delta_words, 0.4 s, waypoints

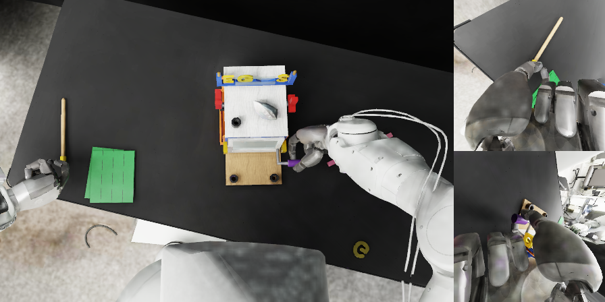R 177 967 114, -28 79 -54, 2 -56 -83, 16, tips -43 -82 195, -41 -106 195, -24 -78 96, -5 -82 91, 16 -87 80. L -445 957 116, -5 60 80, 100 0 6, 4, tips -39 88 190, -40 98 190, -25 77 99, -5 79 94, 14 83 85. Camera 1012, 0 99 15, 100 0 0

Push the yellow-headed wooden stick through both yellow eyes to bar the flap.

R right 1 down 3 away 5 tipaway 0 close 16t500501500i500500500r500500500 L right 0 open 1t500500500i500500500
